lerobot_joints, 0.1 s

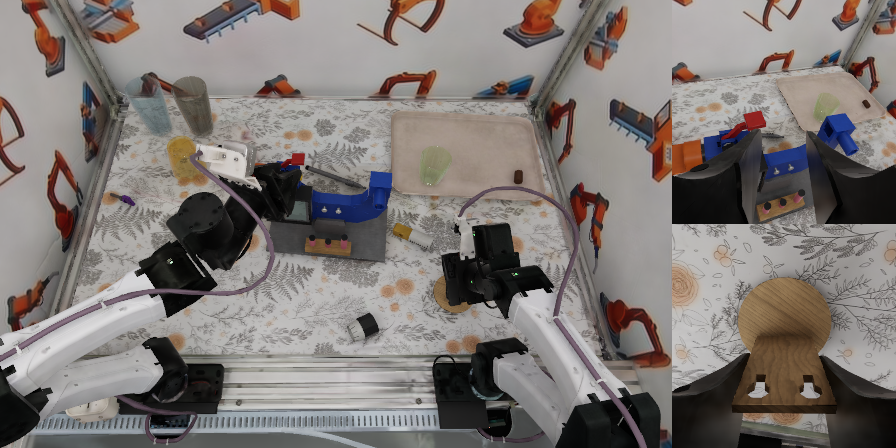R joints 9 48 25 -38 -1 -2, 177 -276 57, 47 9 -88, 19 -98 0, 54. L joints -51 55 43 16 -25 -10, 278 75 334, 90 -43 5, -43 -87 23, 35. Camera -172 7 954, 49 -2 -87, -1 -100 2
{"right_j1.pos": 9.4, "right_j2.pos": 48.3, "right_j3.pos": 25.3, "right_j4.pos": -38.3, "right_j5.pos": -0.8, "right_j6.pos": -1.8, "right_grip.pos": 56, "left_j1.pos": -50.8, "left_j2.pos": 55.1, "left_j3.pos": 43.2, "left_j4.pos": 16.0, "left_j5.pos": -24.9, "left_j6.pos": -9.6, "left_grip.pos": 37}

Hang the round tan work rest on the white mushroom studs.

{"right_j1.pos": 9.3, "right_j2.pos": 47.9, "right_j3.pos": 26.6, "right_j4.pos": -40.9, "right_j5.pos": -1.0, "right_j6.pos": -2.0, "right_grip.pos": 13, "left_j1.pos": -50.8, "left_j2.pos": 55.1, "left_j3.pos": 43.2, "left_j4.pos": 16.0, "left_j5.pos": -24.9, "left_j6.pos": -9.6, "left_grip.pos": 38}
